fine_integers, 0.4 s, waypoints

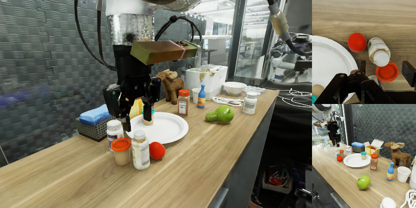R 557 222 122, 0 1 -100, -1 100 1, 56. Camera 299 432 298, 64 -68 -37, -73 -68 -3
55712,22169,12189,-134,31399,92,5597

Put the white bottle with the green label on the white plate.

55675,22200,9006,-130,31480,40,1566
